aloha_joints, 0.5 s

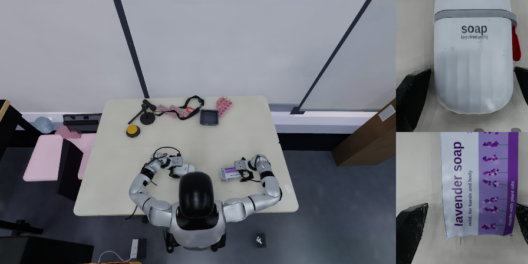R joints -35 -74 40 20 17 -11 76, 240 -240 25, -6 46 -88, 100 8 -2, 82. L joints -50 49 -45 13 -12 12 -72, 280 83 21, -10 -60 -80, -99 15 1, 82. Camera -159 8 1133, 52 -3 -85, -6 -100 0
[-0.875, 0.849, -0.791, 0.230, -0.214, 0.213, -1.252, 1.00, -0.609, -1.286, 0.693, 0.350, 0.297, -0.192, 1.324, 1.00]

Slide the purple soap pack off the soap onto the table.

[-0.888, 0.839, -0.790, 0.243, -0.221, 0.215, -1.248, 1.00, -0.628, -1.284, 0.690, 0.352, 0.300, -0.206, 1.312, 1.00]
